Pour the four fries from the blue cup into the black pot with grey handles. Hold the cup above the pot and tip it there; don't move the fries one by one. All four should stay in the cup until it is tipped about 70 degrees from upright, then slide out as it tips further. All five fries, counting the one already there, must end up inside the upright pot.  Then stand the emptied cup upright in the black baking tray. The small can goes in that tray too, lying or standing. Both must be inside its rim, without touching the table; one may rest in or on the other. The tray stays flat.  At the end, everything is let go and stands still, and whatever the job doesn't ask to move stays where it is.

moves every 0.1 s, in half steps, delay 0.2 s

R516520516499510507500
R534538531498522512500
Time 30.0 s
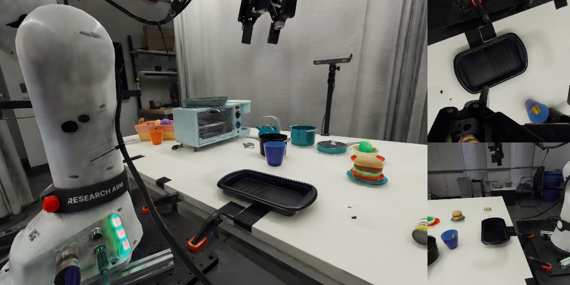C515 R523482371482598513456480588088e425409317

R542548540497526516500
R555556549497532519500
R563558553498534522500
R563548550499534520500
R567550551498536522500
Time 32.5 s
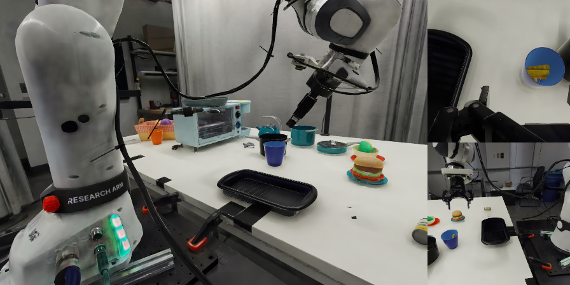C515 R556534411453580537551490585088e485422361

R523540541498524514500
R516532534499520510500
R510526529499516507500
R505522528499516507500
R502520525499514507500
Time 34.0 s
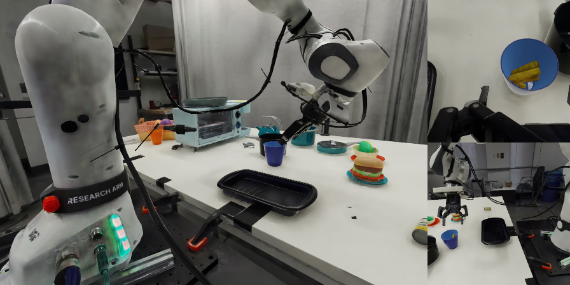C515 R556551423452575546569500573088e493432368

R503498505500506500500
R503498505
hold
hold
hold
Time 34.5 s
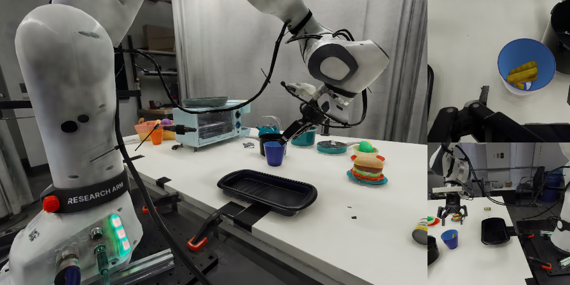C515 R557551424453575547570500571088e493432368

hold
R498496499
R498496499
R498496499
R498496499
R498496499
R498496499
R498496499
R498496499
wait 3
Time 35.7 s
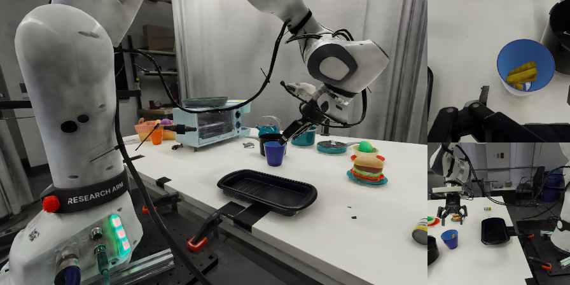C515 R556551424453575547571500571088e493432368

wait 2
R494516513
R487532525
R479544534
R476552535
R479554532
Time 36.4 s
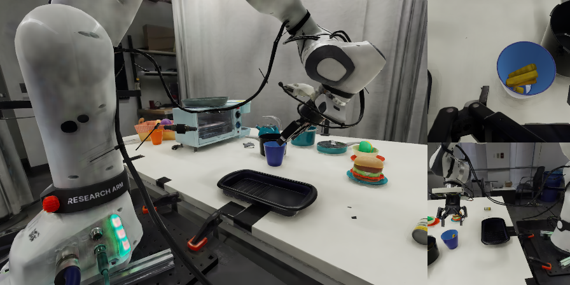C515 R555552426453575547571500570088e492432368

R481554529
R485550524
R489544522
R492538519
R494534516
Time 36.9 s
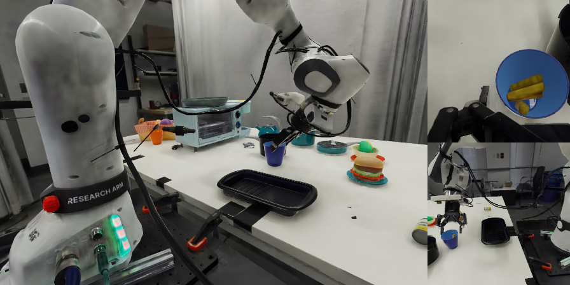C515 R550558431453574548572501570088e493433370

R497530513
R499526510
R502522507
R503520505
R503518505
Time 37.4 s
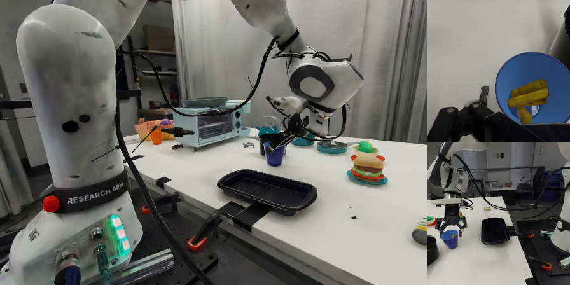C515 R548561433453574548572501570088e493434371

R505516504
R506512502
R507506501
R509502502500500500460
R506498502500500500460
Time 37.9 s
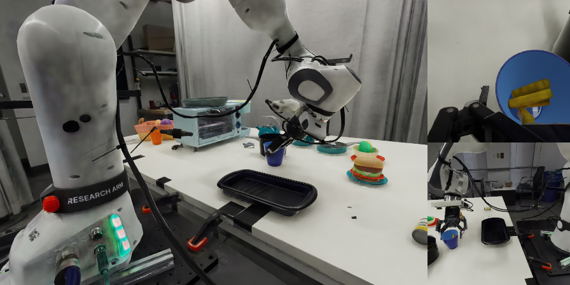C515 R548564433453574547571500570088e493435373

R503496503500500503460
R500496500500500503460
R497472500500500503460
R496448499500500503460
R496410499500500503460
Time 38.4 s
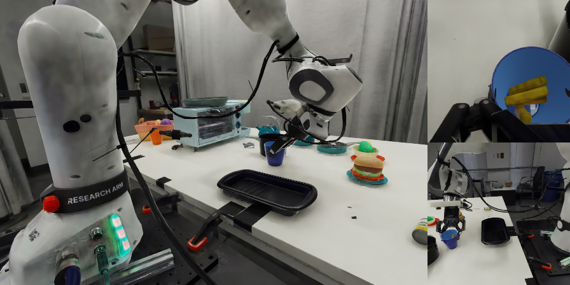C515 R549564434454575547571499571073e493436373

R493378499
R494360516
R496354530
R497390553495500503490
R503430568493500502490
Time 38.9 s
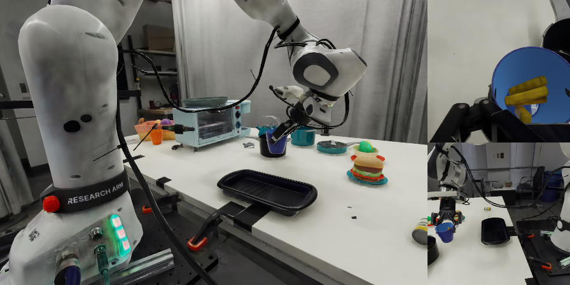C515 R552550436454574549571497571073e491432371

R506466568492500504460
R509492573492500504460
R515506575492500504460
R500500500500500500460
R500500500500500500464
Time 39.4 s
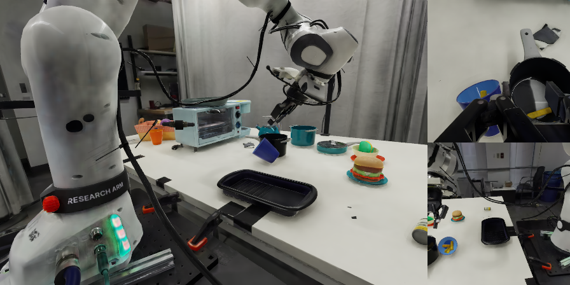C515 R553537450454574550571497570041e488430372

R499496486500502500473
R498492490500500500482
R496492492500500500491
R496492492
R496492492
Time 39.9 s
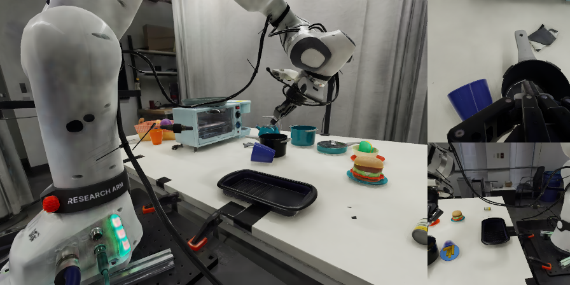C515 R554538452454574549571497571000e489432374

R496492492
R485496487494500485540
R470500483488500471540
R456504478482498459540
R438504477479496454540
R432504472479496451540
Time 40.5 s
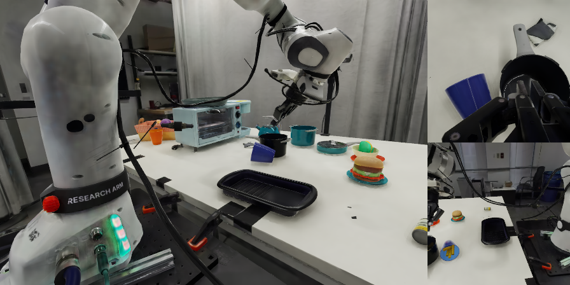C515 R555539452460578547571494570016e486430373

R432504466477498449540
R435504459476500451540
R438504456477500452540
R439504457477502452533
R441504458479502451525
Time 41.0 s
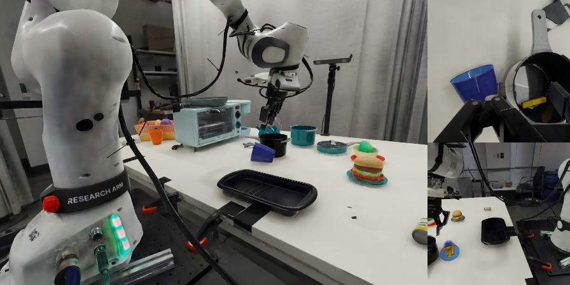C515 R546541450486593535564482574058e472420371

R443506462480502452516
R443504465480500452508
R445506466482500453500
R449504470485500456500
R456502478492500469500
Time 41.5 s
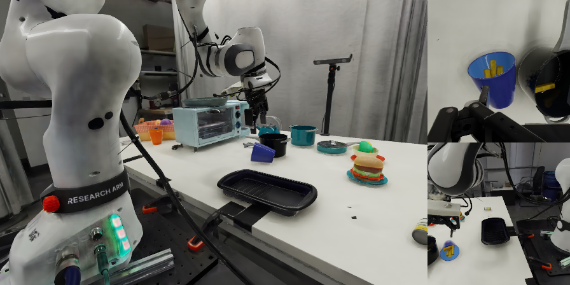C515 R539544445516597520556474579088e461414368

R456504481493500468500
R462504483492502469500
R468500486493502471500
R465508489492500469500
R469512490492500469500
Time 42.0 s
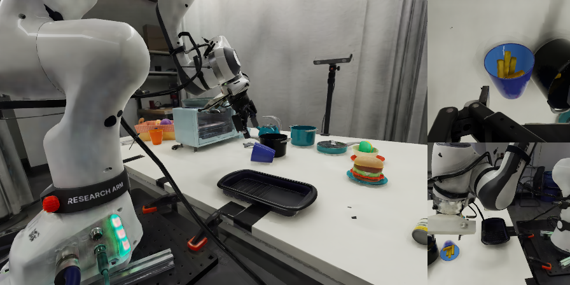C515 R533546441539592510548470583088e455413367

R478514489490500471500
R491516492491502474500
R501516496492502478500
R508516496492502478500
R514516499494500479500
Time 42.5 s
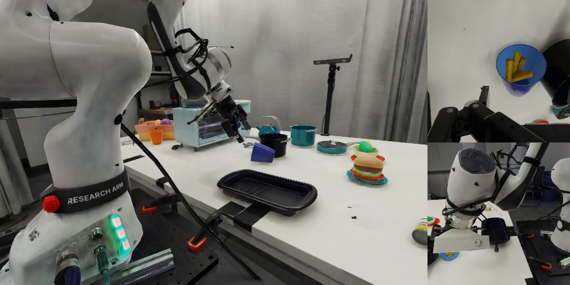C515 R527549439553585506542467585088e449413370

R516514503494500479500
R518510507494500482500e443532559
R515504510494500485500e449526548
R512498513499500489500
R507496516501500493500
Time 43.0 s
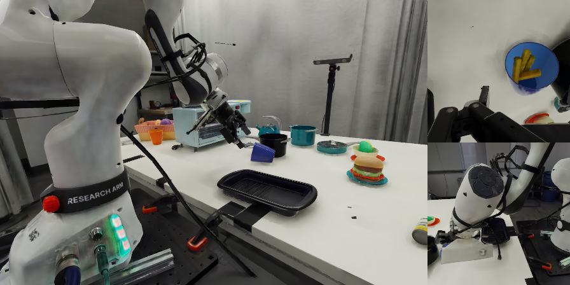C515 R528552436560580502540468586088e445416376

R506496515
R504494514
R503496513
R501498508
hold
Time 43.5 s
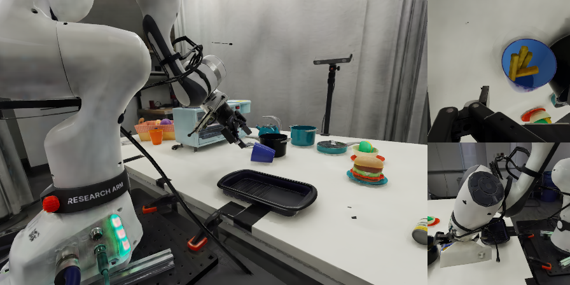C515 R529552438563578501538467586088e441418380

hold
hold
hold
hold
hold
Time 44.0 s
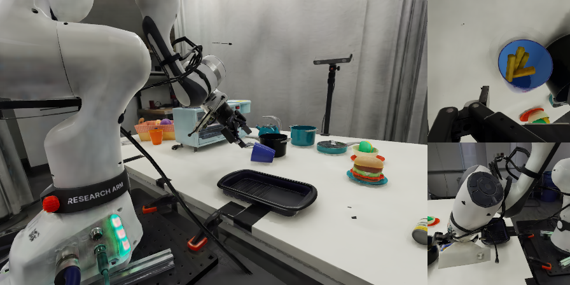C515 R529552439563577502538467586088e440419381

R510514501
R520528504
R531542503
R541552503e475568586
R544556503e474578590
R543554505
R539544504495496496500
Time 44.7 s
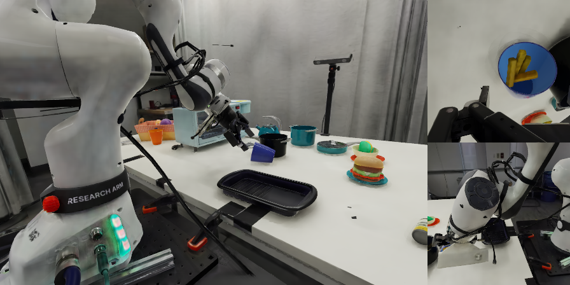C515 R532556439562578503540466585088e438423386

R536538501495494496500
R530532502e494550545
R527526499
R524524499
R523522498
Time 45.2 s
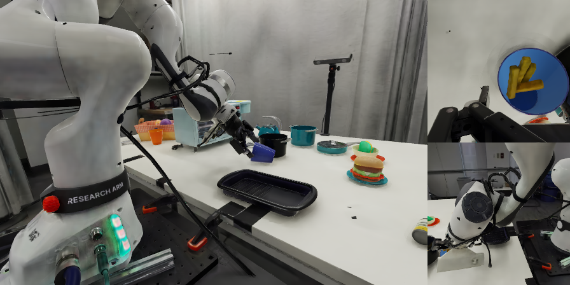C515 R536563440564577503539465585088e434433397

R520518498
R518518497
R517518499e507520516
R511518499e505516512
R508516496496498505500
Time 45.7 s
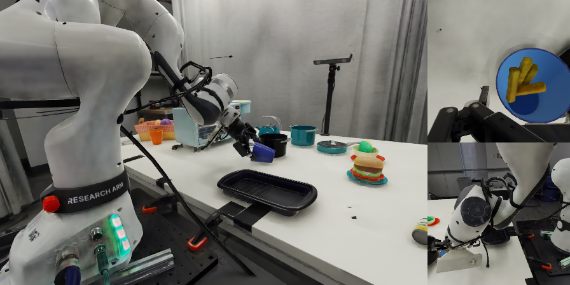C515 R539565440565576503538465585088e434438401

R501516493495498503500
R500514494496498505500e510500501
R500512494496496505500
R499512492496496505500
R496512489496498505460
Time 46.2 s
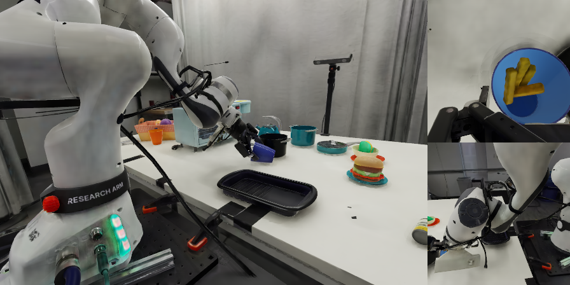C515 R541566441565576503539464585088e433440402

R498508490497500503460
R497504495500500503460
R496500499500500503460
R496498499500500503460
R496498499500500503460
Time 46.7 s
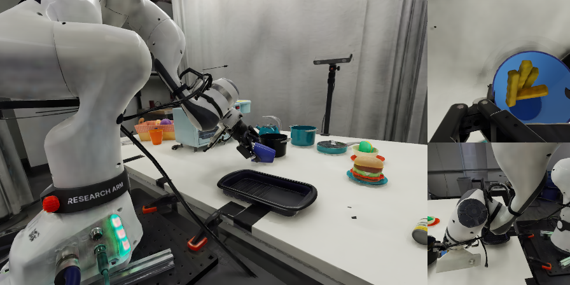C515 R541567440564577502538466586075e434440403

R496498499
R496498499
R496500499e497496497
R496500499e496498499
R496500499
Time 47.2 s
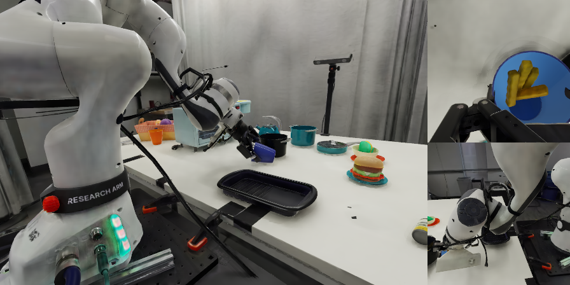C515 R541567440563577502538466586075e435440403

R496500499
R496500499
hold
hold
hold
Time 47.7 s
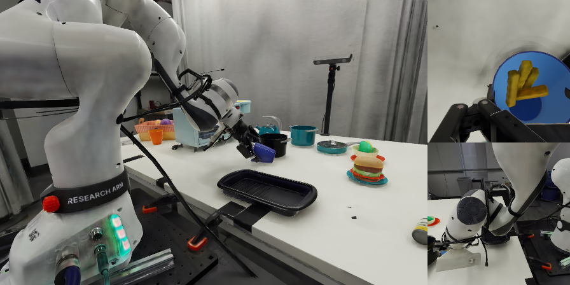C515 R541567439563578502538467586075e435439402

hold
hold
hold
hold
hold
